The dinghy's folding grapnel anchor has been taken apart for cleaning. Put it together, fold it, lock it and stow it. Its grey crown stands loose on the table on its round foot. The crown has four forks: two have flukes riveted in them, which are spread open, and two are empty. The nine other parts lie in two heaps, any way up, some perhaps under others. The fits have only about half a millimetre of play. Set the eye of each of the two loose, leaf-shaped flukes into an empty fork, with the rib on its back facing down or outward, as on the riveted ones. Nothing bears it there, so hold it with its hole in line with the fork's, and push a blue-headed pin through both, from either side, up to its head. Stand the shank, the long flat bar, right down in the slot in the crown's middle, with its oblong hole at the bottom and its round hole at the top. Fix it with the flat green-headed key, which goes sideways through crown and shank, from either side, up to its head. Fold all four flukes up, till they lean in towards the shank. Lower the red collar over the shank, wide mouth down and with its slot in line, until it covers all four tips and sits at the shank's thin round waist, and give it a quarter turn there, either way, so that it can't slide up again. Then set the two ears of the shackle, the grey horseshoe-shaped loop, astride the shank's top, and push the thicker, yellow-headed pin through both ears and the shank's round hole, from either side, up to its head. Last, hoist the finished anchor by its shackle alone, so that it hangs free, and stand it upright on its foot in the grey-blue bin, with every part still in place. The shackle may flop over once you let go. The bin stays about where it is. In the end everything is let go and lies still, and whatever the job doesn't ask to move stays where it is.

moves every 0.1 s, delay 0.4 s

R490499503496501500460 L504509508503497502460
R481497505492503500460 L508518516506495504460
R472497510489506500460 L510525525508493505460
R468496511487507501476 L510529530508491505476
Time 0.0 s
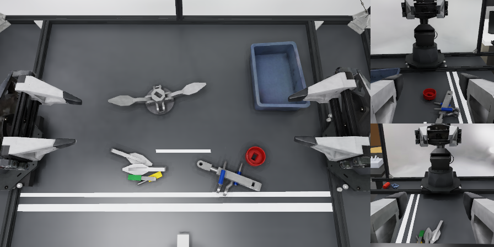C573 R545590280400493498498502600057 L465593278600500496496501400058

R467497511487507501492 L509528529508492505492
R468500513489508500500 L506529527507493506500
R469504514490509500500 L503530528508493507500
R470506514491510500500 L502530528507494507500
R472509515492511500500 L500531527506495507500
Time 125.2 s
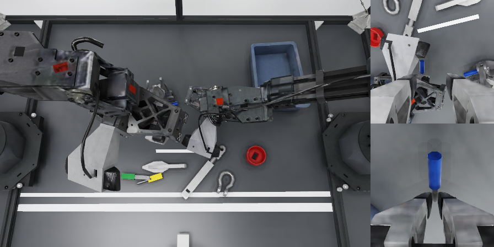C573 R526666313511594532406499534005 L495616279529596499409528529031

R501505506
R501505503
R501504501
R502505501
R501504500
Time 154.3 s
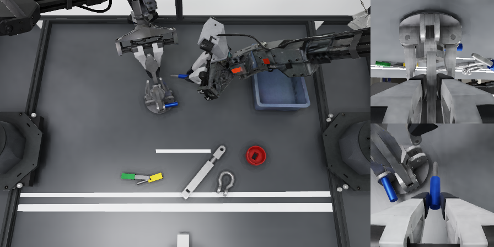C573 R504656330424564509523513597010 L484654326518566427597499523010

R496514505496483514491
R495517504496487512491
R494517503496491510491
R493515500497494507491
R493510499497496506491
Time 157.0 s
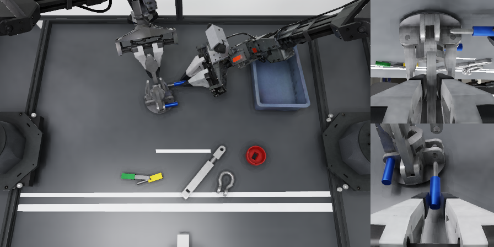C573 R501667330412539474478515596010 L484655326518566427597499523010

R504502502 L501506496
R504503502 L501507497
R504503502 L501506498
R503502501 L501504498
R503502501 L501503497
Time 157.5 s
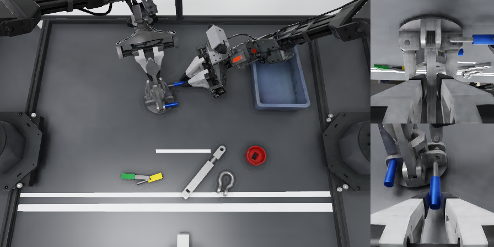C573 R500667330411537473477515596010 L484657325519567428597499524010

L501502498
L501503497
L500502497
L500502498
L500502498
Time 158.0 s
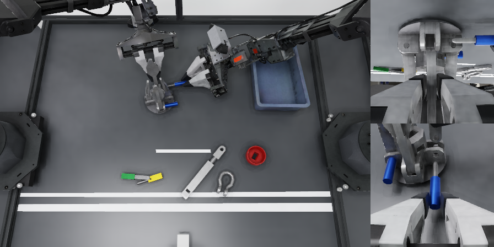C573 R501667330411537473477515596010 L484658325519567428597499524010

L499502499
hold
hold
hold
hold
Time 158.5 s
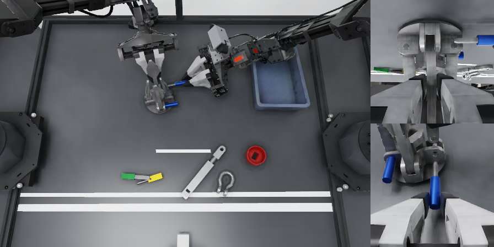C573 R501667330411537473477515596010 L484658325518567428597499524010

R498500499
R496500499 L500502500
R495500499 L500503500
R493499500 L500504500
R493499499 L500504500
R495498499 L500504500
R496499498 L500507500
R496498500 L500509500
R496498499 L500508500
R497499499 L500506500
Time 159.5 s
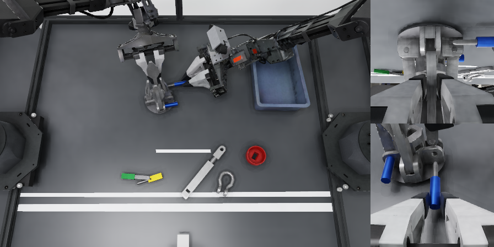C573 R501668330411538473477515596010 L484659325518567428597499523010

R498499500 L500505500
L500503500
hold
hold
hold
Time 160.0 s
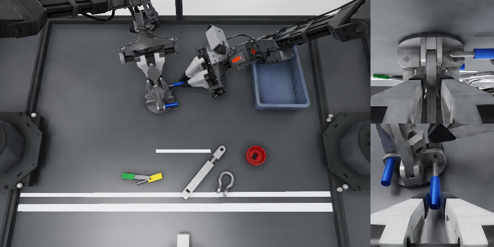C573 R500668330411538473477514596010 L484662325518567428597499523010

hold
R498500499
R497500498
R496499499
R496500499
R497500500
R497502499
R497501499
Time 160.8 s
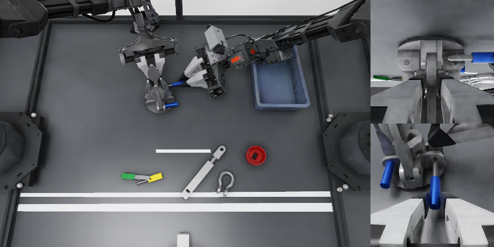C573 R499667330411538473477515596010 L484663325518567428597499524010

R496500500
R497501500
R496501499
R494501499
R493501498
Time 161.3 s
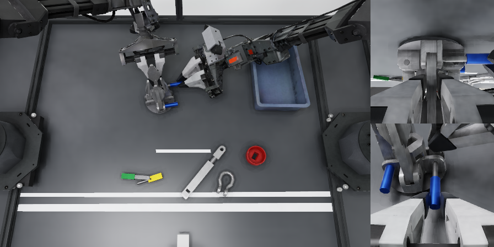C573 R498667329411537473477515596010 L484663325518567428597499524010

R492500498
R492500499
R491500498
R491500498
R492499499
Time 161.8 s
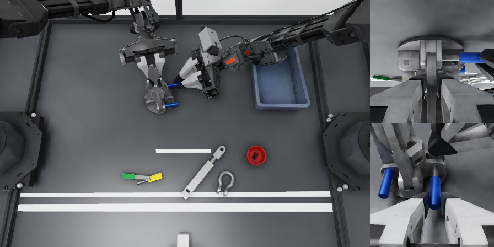C573 R496667329411538473477515596010 L484663325518567428597499524010

R494500500
R493499499
R494499499
R496500499
R500500500
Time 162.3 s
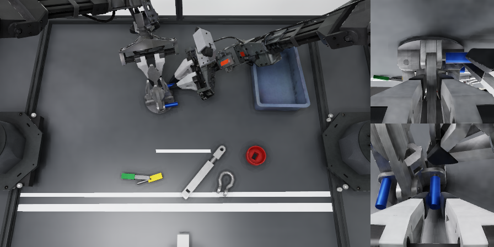C573 R492667328411538473477515596010 L484663325518567428597499524010

hold
hold
hold
R500500500500500500514
R500500499500500500505
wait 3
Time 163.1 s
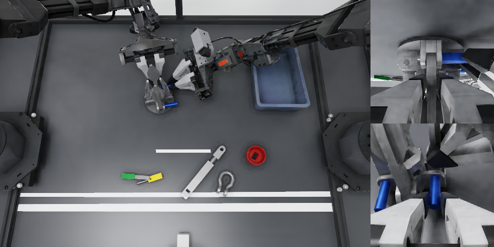C573 R491667328411538473478515596011 L484663325518567428597499523010

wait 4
R502497501
R504494502
R507489503 L500500499502500501491
R508484505 L500500500504500501491
R508482506 L500499499504500501491
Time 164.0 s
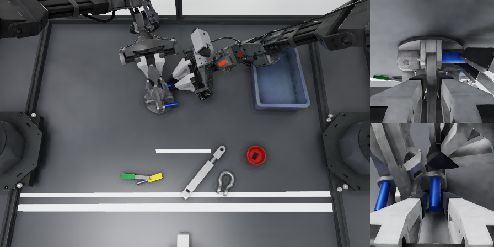C573 R491667328411538473477515596015 L484663325518567428597499524010

R506484504 L499500498504500501491
R505485504 L499500499505500501491
R505486504 L499500499506500502491
R505486505 L500500499507500502491
R505486504 L500500499507500502491
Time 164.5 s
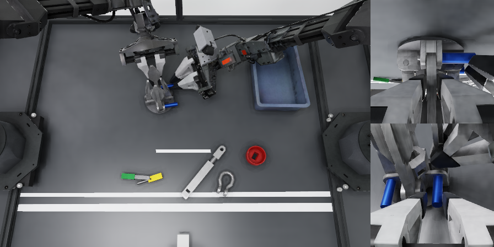C573 R494665328412539473477515596015 L484663324518568429597499523010

R504488505 L499500499505500501491
R502490504 L499500498506500501491
R502493503 L499500499507500502491
R501493503 L500500499506500501491
R501493503 L499500499503500501491
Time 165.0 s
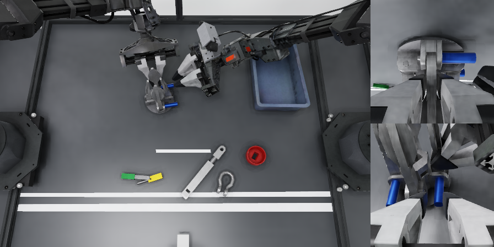C573 R495662328412539473477515596015 L484663324516573434597499523010

R500495502
R500497502
hold
hold
hold
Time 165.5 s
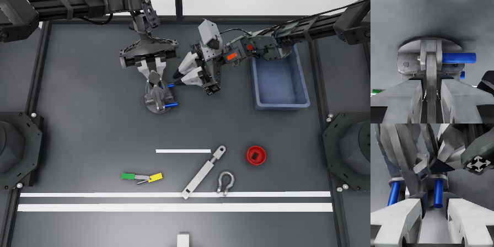C573 R496661329412538473477515596015 L484663324516577438597499523010

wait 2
R502500485501496498521 L499499500501500500525
R504499470503491496521 L499500499501500500525
R508501459505487494512 L501498502502500500519
R510503453506485492500 L500495508502499499500
R511503460506487493500 L501494509
R515504463506487493500 L501489512
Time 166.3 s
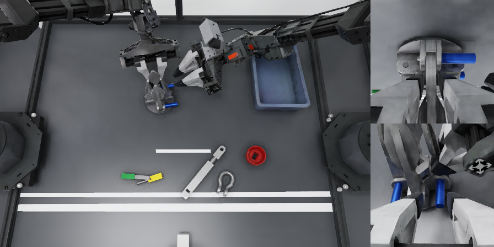C573 R497660327412539472476515596029 L485664324516577438597498523024

R519504463507487492500 L502485514
R517505467506488493500 L501486515
R518505465507487493500 L498479517
R520506464508486493500 L498471520
R519506468507488493500 L498469519
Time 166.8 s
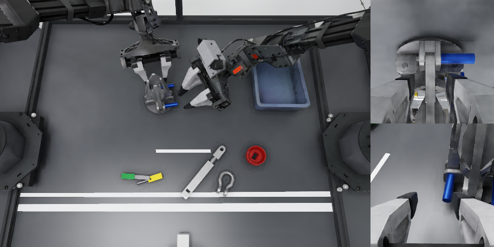C573 R502660311423549460460510591036 L485663324515578439597499522034

R521506468508487493500 L496466514501500498500
R526507467509486493500 L496463507502501499500
R522507472508487494500 L497466505
R525508473508487494500 L494475503507505500500
R529509472510486494500 L490483500510508501500
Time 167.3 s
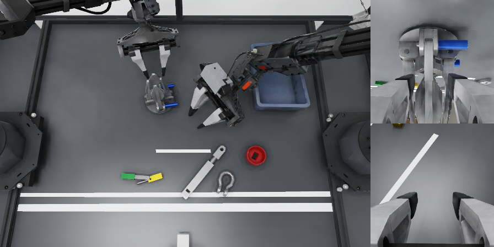C573 R511660296437562452443505582036 L484655328515577438598499522034

R524508478508489495500 L493488499509508501500
R521507481507490496500 L491491499511510501500
R520509485507490495500 L486495500513513502500
R515508489505493496500 L484495501515515503500
R508507493503496497500 L484495502516516503500
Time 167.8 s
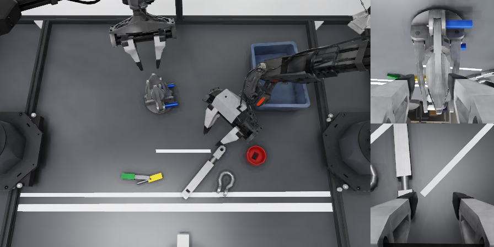C573 R521661286450571451430500571036 L481647329510582443599500516034

R504507497 L484496504516516503500
R502506498 L484496505516516503500
R501506498 L484497507515516504500
R502507498 L485496508515517504500
R501506498 L486495509515517504500
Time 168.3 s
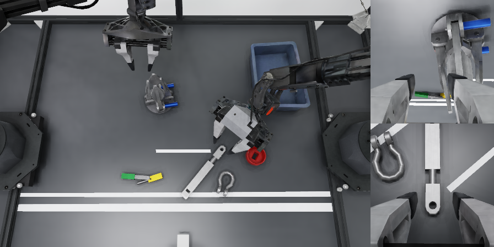C573 R527661281457576451424498564036 L476646328495591459600503496034

R502506498 L486495510515517504500
R500504499 L487495511514517505500
R500502500 L489495511514518505500
L489494512514518505500
L490493513514518504500
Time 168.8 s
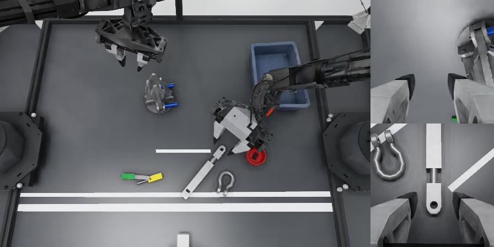C573 R527662281458577452423498564036 L469646330482597482595513472034

L492492512514518504500
L492493513513518505500
L494492512513518506500
L496491513513518505500
L497491512513519505500
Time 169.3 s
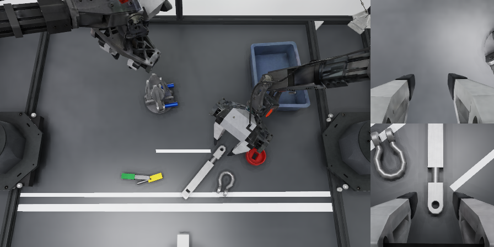C573 R528663281458577451423499564036 L464644334473596510582528450034

L498491512512519506500
L499490512512519506500
L500490511512519506500
L502489509512519506500
L504490509512519506500
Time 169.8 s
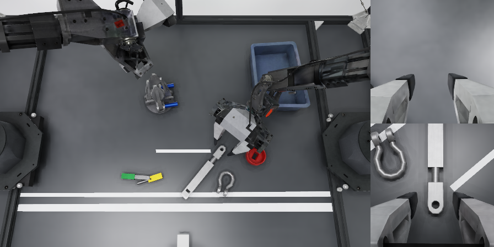C573 R528663281458577451423499564036 L463641338472590534563544435034

L505489508512519506500
L505489508512519507500
L507488506512519507500
L508488505511519507500
L509489504510518507500
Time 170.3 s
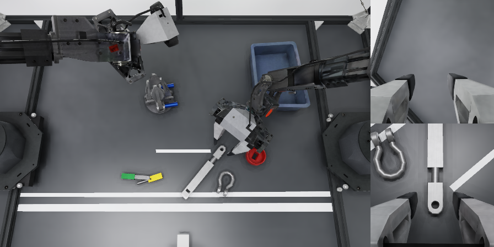C573 R528663281458577451423499564036 L464638341477582553541558429034

L508490503509516506500
L506492503508513505500
L507492502507512504500
L507492502507512504500
L507493501507512504500
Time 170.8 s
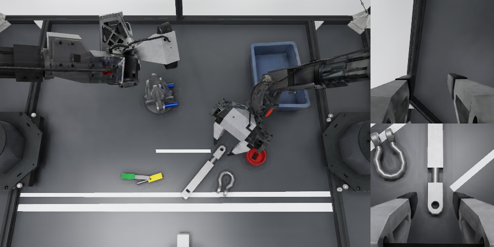C573 R528663281458577451423499564036 L467634342486571569515570430034

L506494501506509504500
L503496501504505502500
L501498502502503501500
L501497503
L501497504
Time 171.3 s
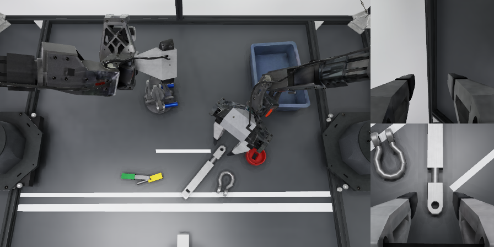C573 R528663281458577451423499564036 L471631341496564577497577436034

L500498503
L500499503
L499499502
L499500502
hold
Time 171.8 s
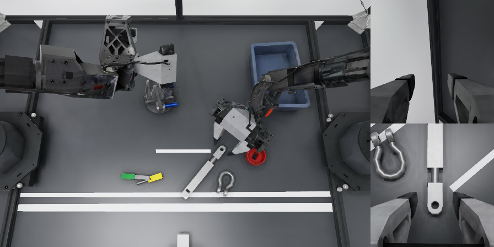C573 R528663281458577451423499564036 L471631341497563578495578437034

L504497499504506503500
L508494496507512506500
L512493493508517507500
L515492489509519507500
L516493487509520507500
L515494486509519508500
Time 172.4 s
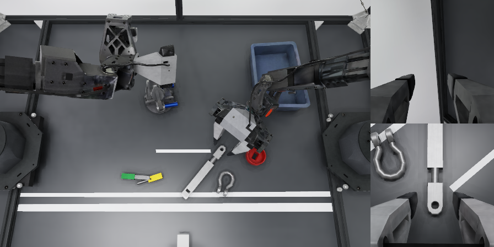C573 R528663281458577451423499564036 L472630342499560580491579440034

L515494484509519507500
L515494483509519508500
L515495482509519508500
L515497481509519508500
L514498479509519508500
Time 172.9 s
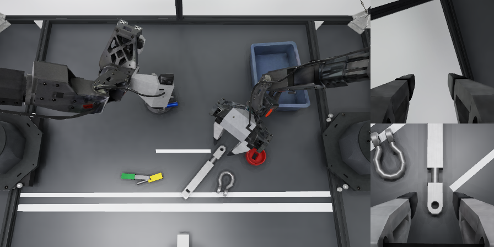C573 R528663281458577451423499564036 L478627338516550585467584457034

L513499479509519508500
L513500477509519508500
L512501476509519508500
L512502475509519509500
L511503474509519509500
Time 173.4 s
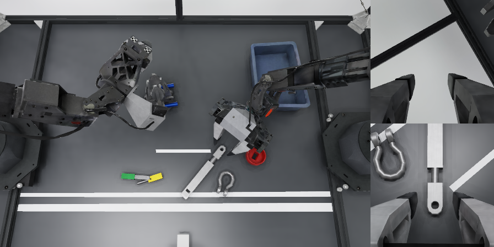C573 R528663281458577451423499564036 L484625331535542584447583481034

L510506473509519509500
L509506472509518509500
L507508472509518509500
L506508471509519509500
L504510470509519509500
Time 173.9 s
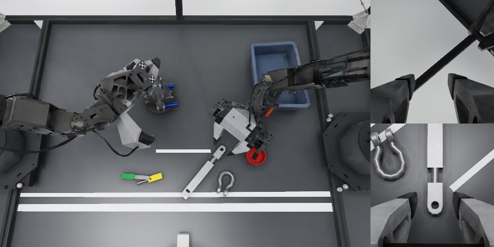C573 R528663281458577451423499564036 L489625321554536576436576509034

L503511470509518509500
L501514469509518509500
L500515470509518510500
L498516470509518510500
L497517470509518510500
